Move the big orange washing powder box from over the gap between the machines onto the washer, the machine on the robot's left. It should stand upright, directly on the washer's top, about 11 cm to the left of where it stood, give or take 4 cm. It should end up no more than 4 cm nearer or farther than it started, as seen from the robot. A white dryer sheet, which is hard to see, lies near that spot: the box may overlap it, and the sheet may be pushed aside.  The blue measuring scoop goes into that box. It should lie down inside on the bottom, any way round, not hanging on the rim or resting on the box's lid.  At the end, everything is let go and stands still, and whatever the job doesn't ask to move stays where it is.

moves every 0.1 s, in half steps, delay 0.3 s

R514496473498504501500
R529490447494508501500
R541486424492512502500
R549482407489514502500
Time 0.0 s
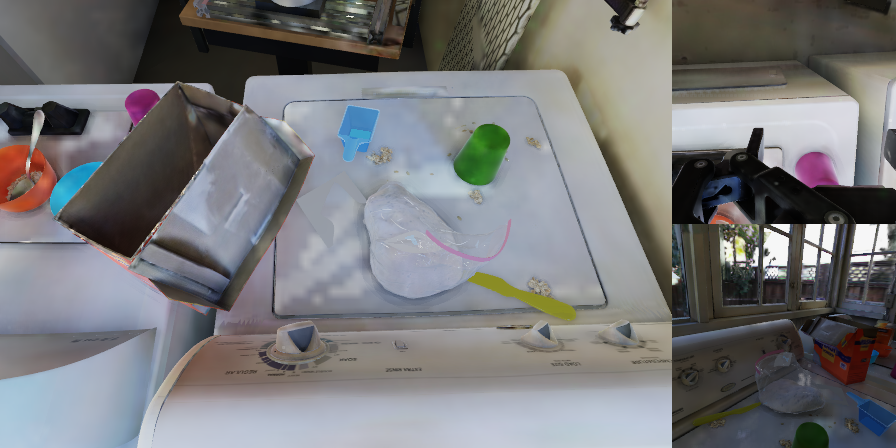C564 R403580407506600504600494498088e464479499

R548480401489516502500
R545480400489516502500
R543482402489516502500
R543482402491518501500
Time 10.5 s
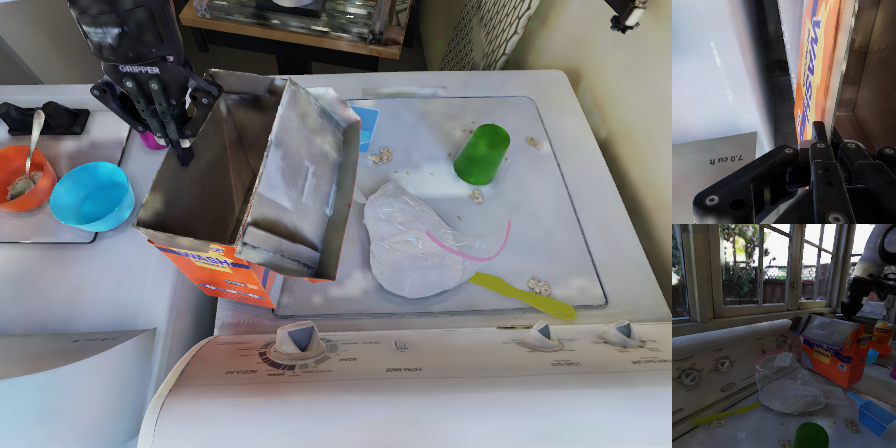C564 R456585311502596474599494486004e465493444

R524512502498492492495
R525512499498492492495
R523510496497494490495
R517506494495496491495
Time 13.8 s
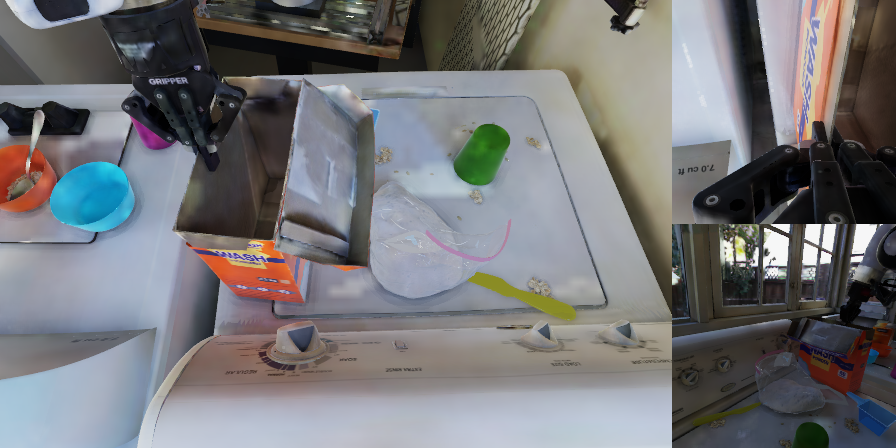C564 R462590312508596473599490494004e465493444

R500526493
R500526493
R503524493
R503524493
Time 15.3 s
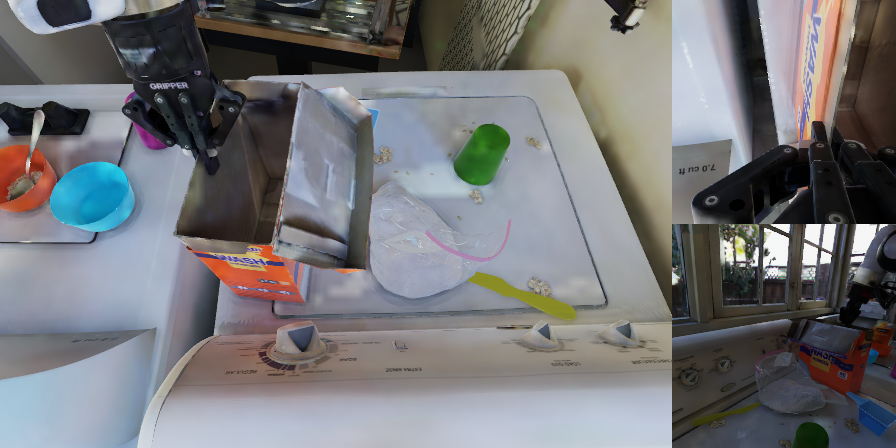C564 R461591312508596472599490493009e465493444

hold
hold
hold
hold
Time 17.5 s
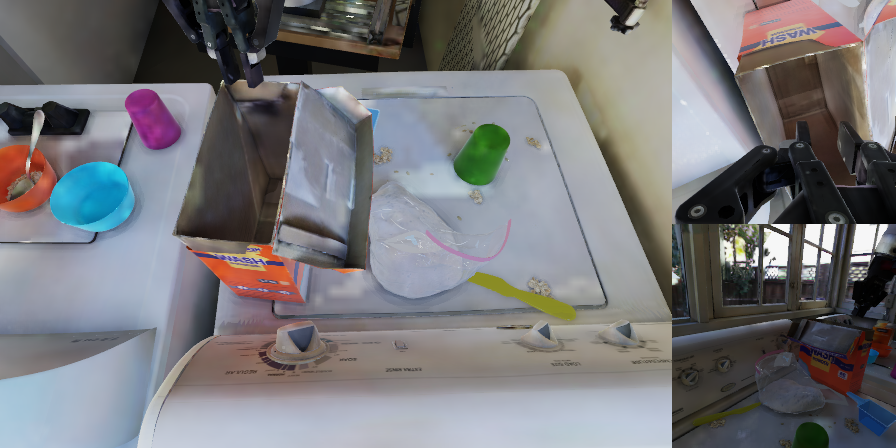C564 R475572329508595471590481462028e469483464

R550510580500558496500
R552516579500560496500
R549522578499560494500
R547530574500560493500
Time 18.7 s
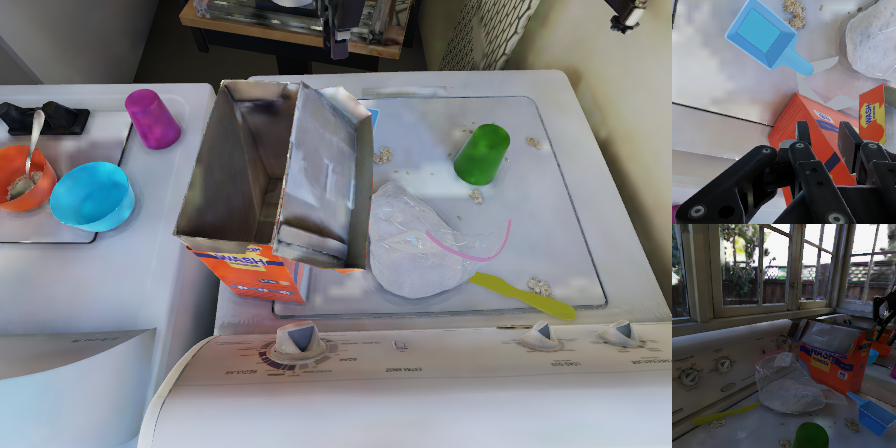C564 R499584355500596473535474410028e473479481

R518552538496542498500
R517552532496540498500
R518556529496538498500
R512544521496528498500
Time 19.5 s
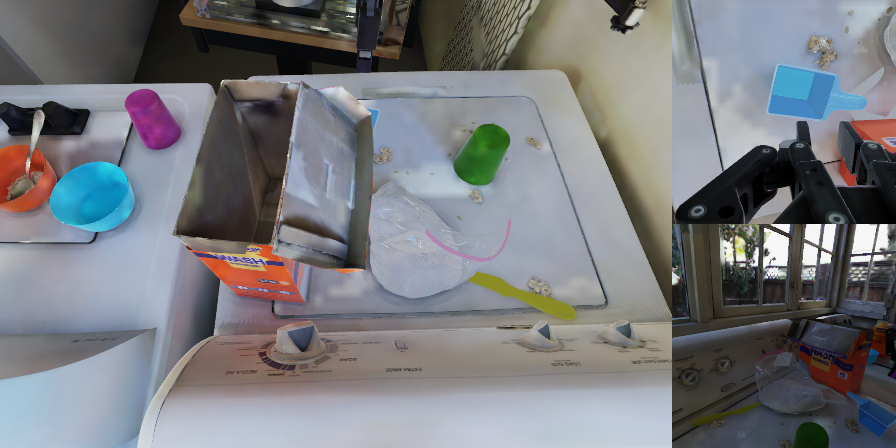C564 R509600367496597475495475403028e476479480

R508528509497518499500
R507526508497516499500
R506524506497514499500
R506522506497514499500
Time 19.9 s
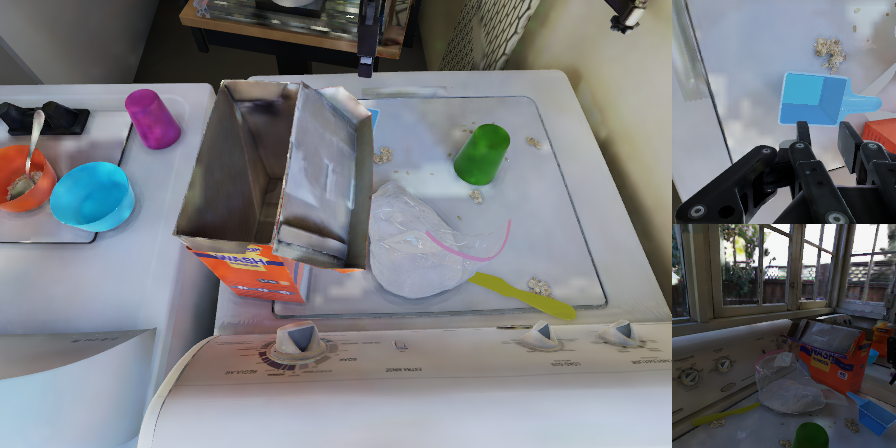C564 R510604369496597475487475404028e476480478

R504520507497512499500
R502516503497510502500
R501512502497508502500
R500508500497506502500
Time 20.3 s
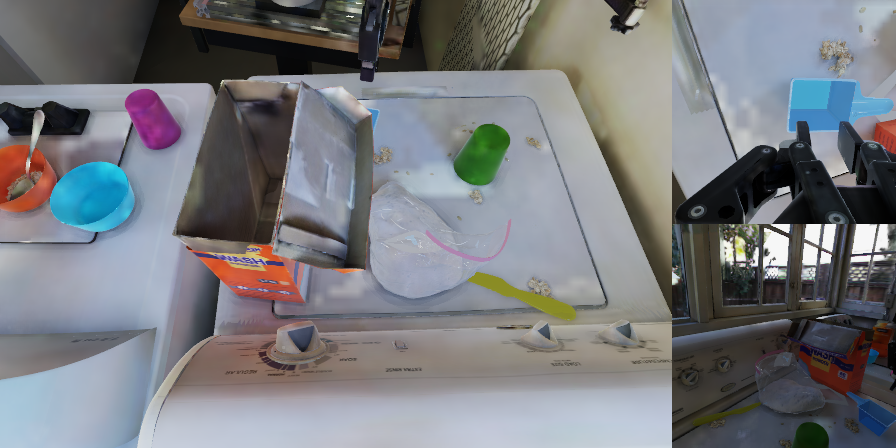C564 R511606370496597476481476405028e476480477

R500506500
R499504498
R499504498
R500504500
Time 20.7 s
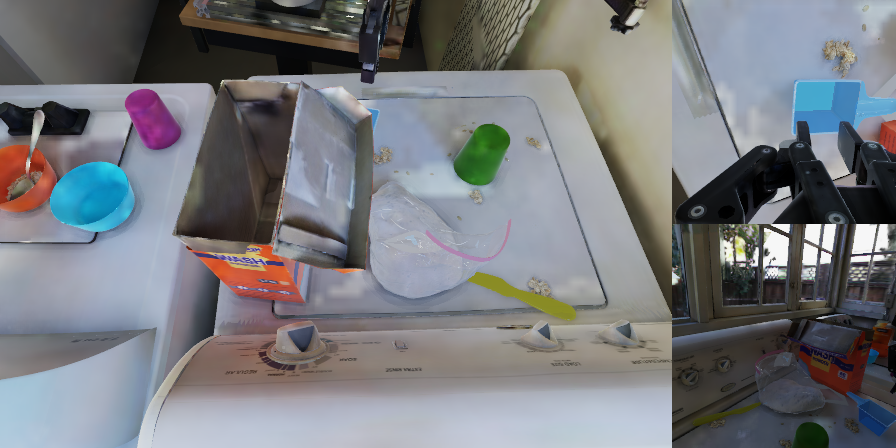C564 R512607371495597476479476405028e476480476

R501504502
hold
hold
hold
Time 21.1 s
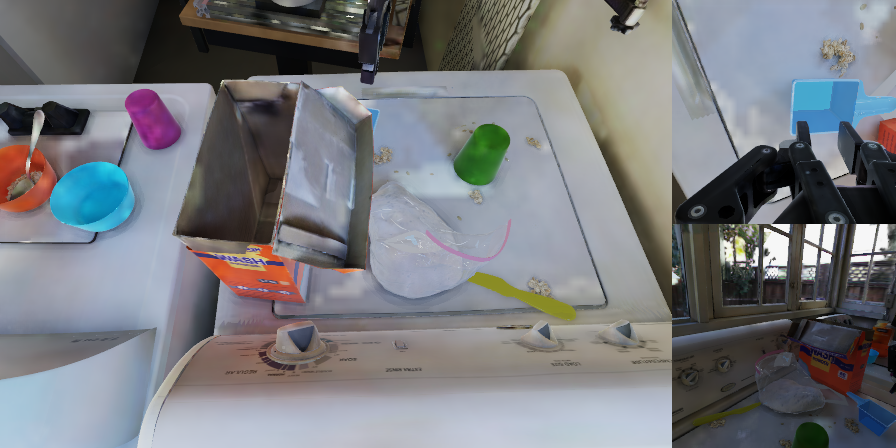C564 R512608371494597475478474406028e476480476

hold
R498530501500502500500
R497558502500504500500
R498570504
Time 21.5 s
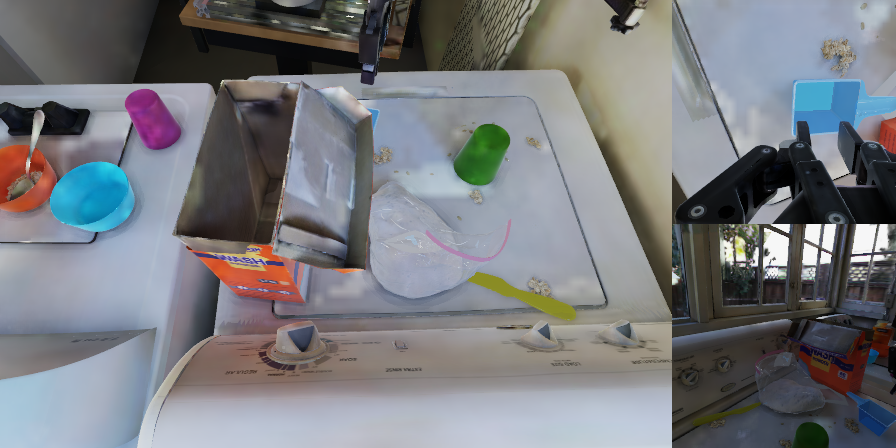C564 R512608371494597475478474406028e476480475

R499576503502504499500
R501568497
R501556495501504497500
R501542490
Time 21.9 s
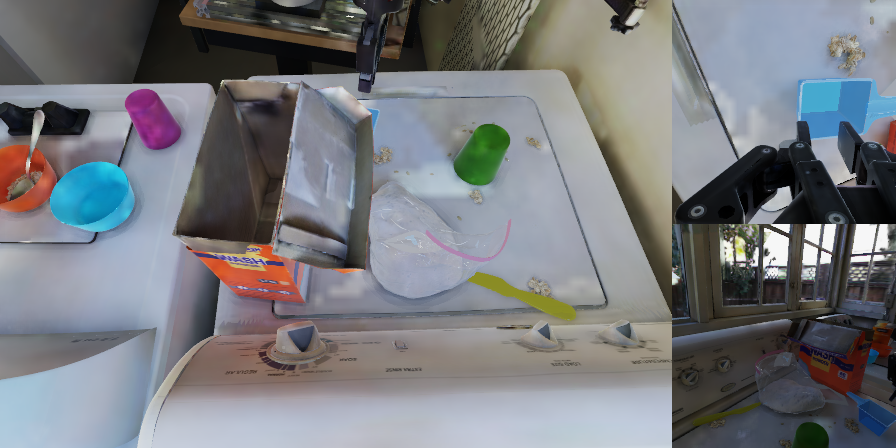C564 R511614371493596474476473407028e476481471

R500534488
R500526484
R500522484
R501520483
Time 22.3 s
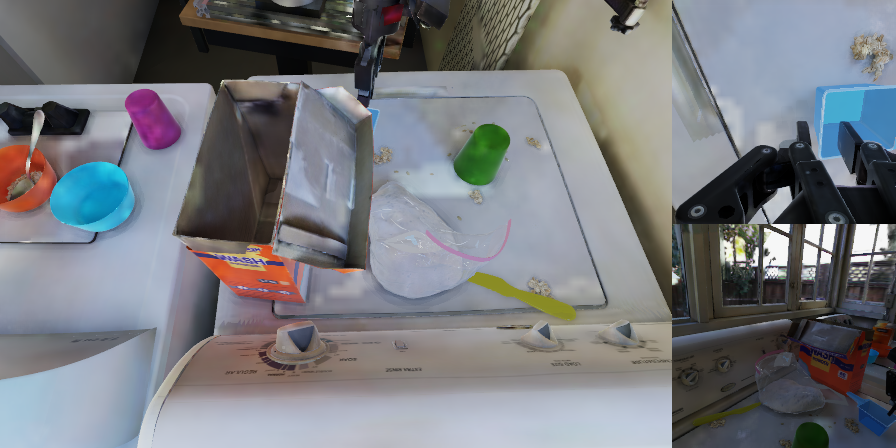C564 R511623372493597475475474407028e475483464

R501520483
R502520485
R502518485
R503514486
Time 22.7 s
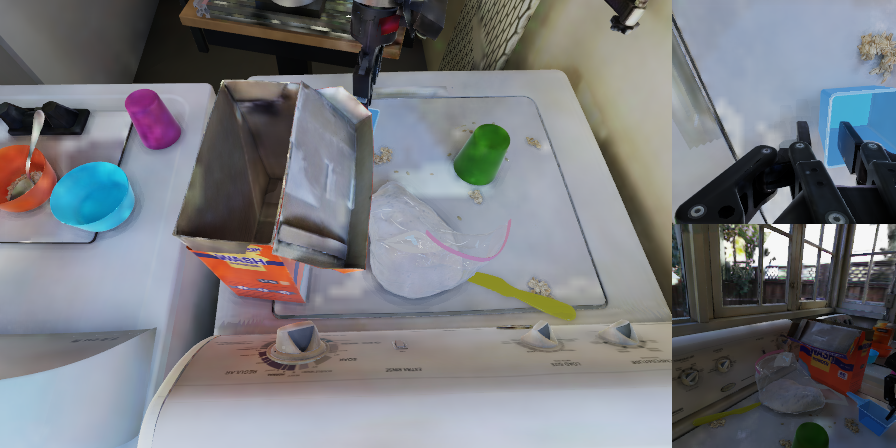C564 R511626372494597475474474407028e474484460

R504508488e514506489
R504502488e515504493
R505500490
R507498491
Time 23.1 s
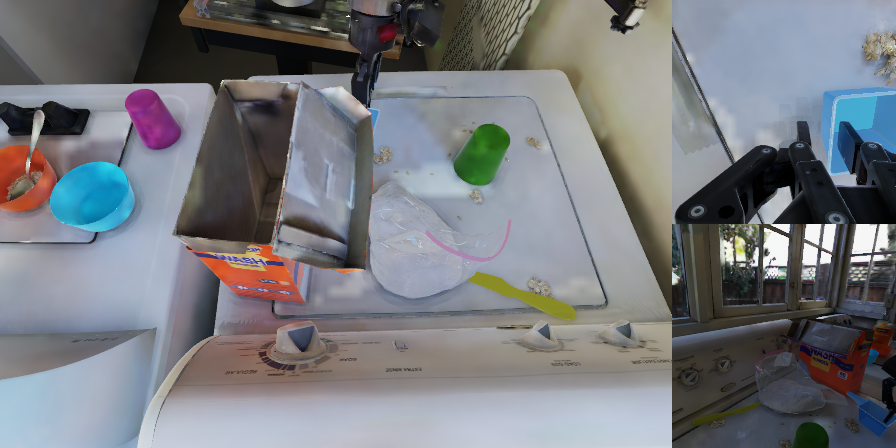C564 R510629371494597475474474407028e474485458

R505498492
R503498493
R502500496
hold
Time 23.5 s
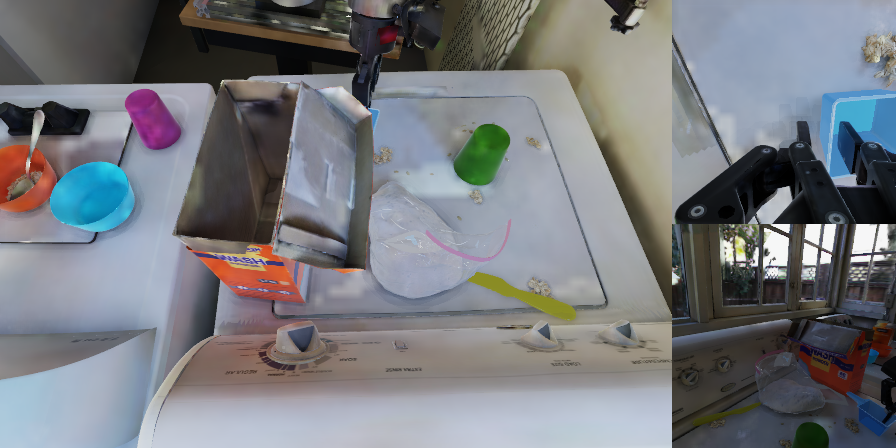C564 R510629371493596474475473407028e475486457

hold
hold
hold
hold
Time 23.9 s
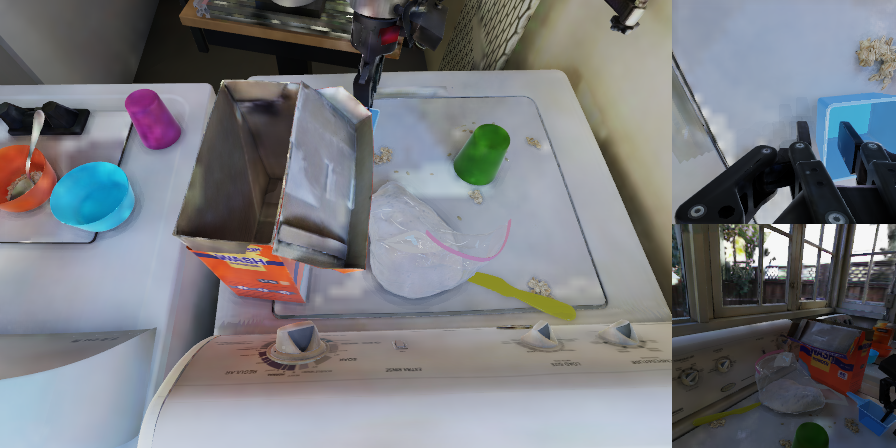C564 R511629370494596474473474407028e476486457

hold
hold
hold
R497498499501500502472
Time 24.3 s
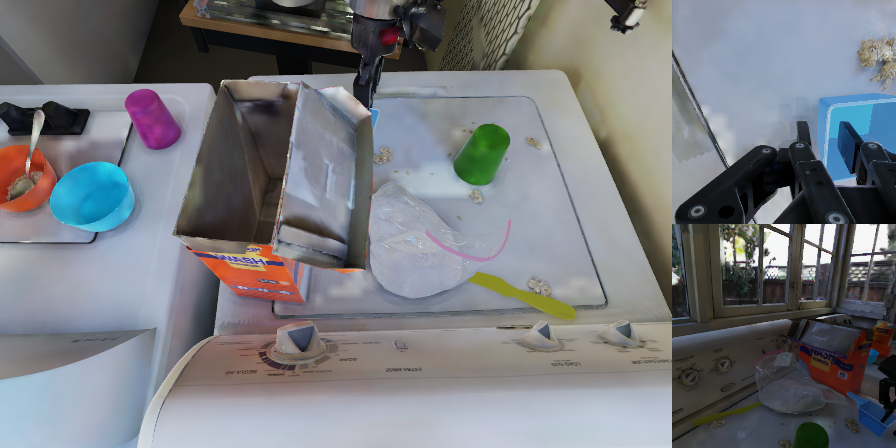C564 R511629370494597475474474407028e476486457

R497498499501500502472
R500498500501500502474
R500500500500500500484
R501500502500500500493
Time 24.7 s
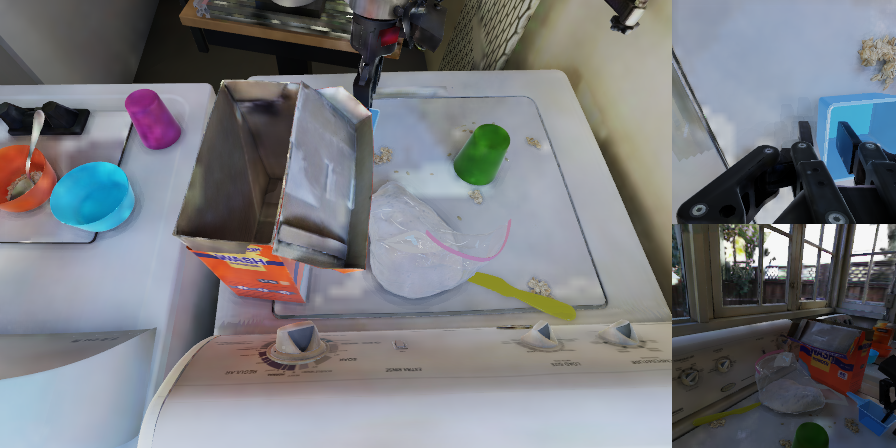C564 R511629370493597475475474407021e476486457

hold
hold
hold
hold
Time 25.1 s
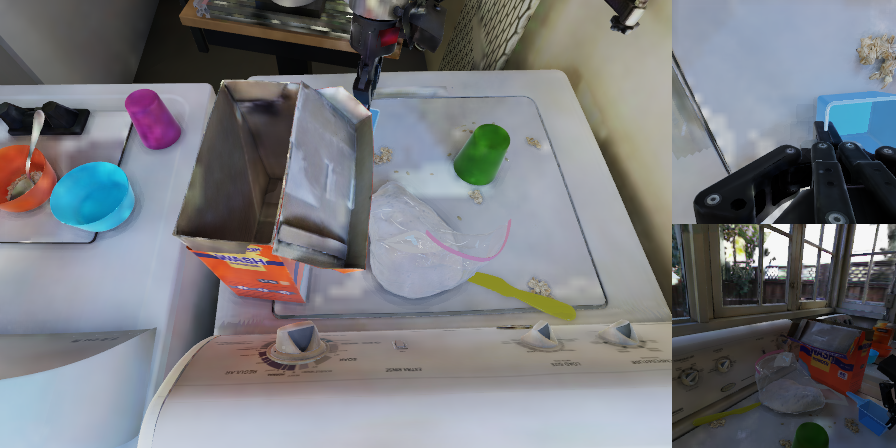C564 R511629370493597475475474407002e476486458

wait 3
R499468514
R500436528
R499404538
R493380546
R477358544498498501497
R467346538500496500497
R460336526501492497497
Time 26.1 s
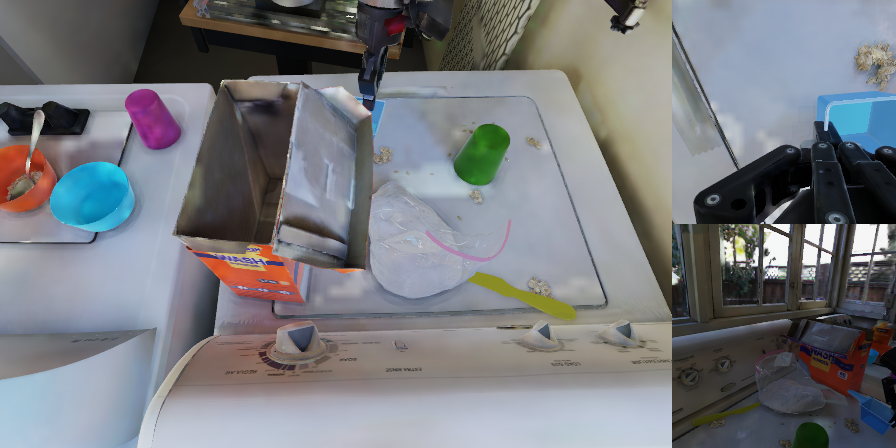C564 R513623372494597477474476406002e476484463

R459332518502490496497
R455334503503488493497
R455338492505488492497
R451352464508488490497
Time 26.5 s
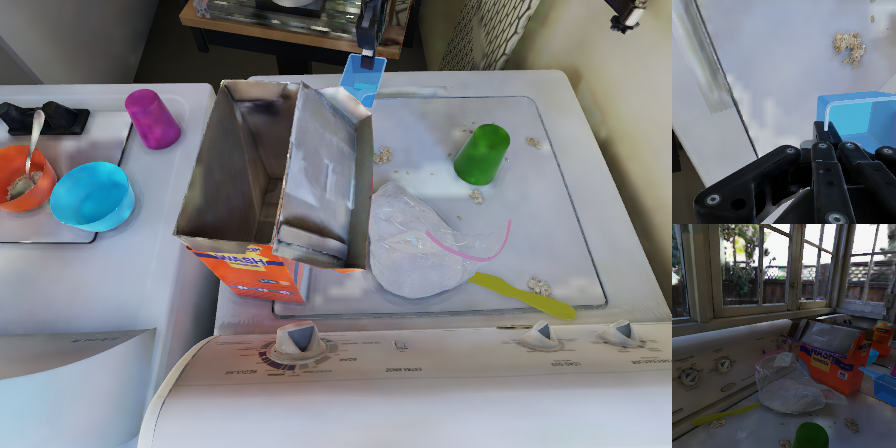C564 R510603375495598479475478406002e475479482

R444368442510488489497
R446402425510488489497
R448432414508490490497
R453458409509492492497
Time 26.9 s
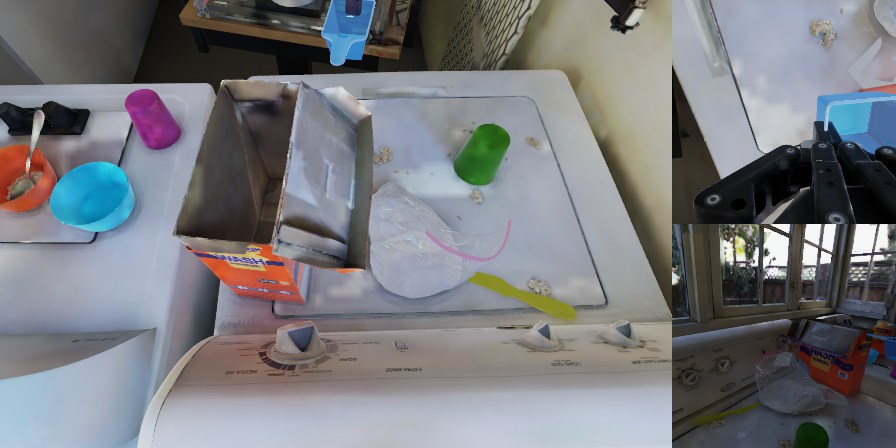C564 R503580374499598481480481404002e471479495

R456478403510492494497
R453488398509494495497
R451492394509494495497
R448496391509496495497
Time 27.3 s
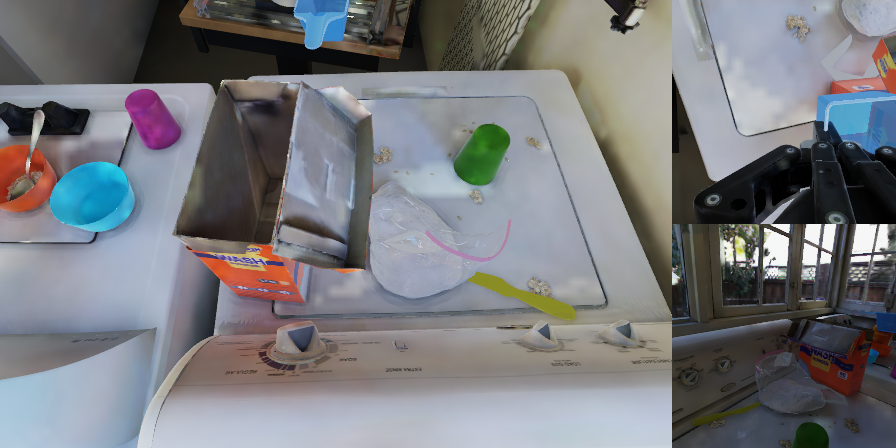C564 R496568364505599484484485402002e470479490

R448498391507496496497
R447500389507496496497
R447502389507496496497
R446504390507496496497
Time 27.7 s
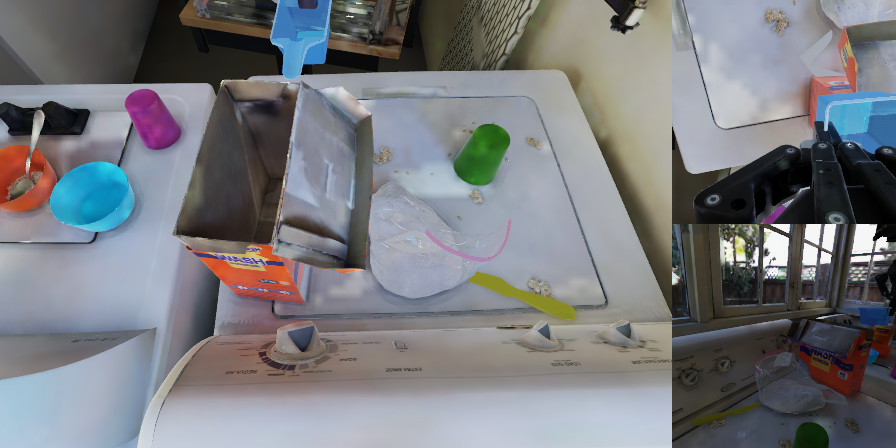C564 R490566352507599488487489401002e470480477

R448506394507496496497
R458506415505496497497
R462504425
R468502435503498498497
